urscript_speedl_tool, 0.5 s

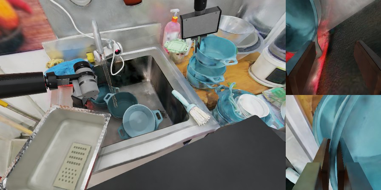R 257 375 561, 25 97 0, 97 -25 -2, 5. L -292 596 427, -28 94 21, -33 11 -94, 37. Base. Head -22 53. Camera 772, 1 79 61, 100 -1 0

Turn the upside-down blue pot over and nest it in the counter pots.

speedl(in_tool([0.002, -0.026, 0.084, 0.02, -0.10, 0.07]), a=5) # right
rq_move(255) # right
speedl(in_tool([0.000, 0.000, 0.000, 0.00, 0.00, 0.00]), a=5) # left
rq_move(126) # left
set_base([0.000, 0.000, 0.000])
set_head([0.00, 0.00])
